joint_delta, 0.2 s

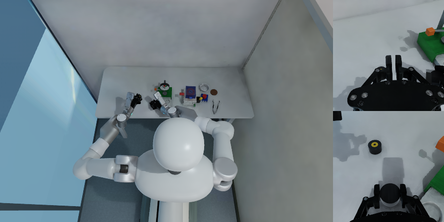R joints 68 6 -98 -66 81 9 -16, 560 178 47, 60 64 -47, 73 -68 0, 31. L joints -12 60 31 -104 -59 6 11, 563 283 132, 94 -24 -23, -25 -97 -1, 5. Camera -165 26 1303, 46 3 -89, 7 -100 0

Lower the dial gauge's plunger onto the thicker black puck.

R508532510471508503482489 L466434535526543506524499
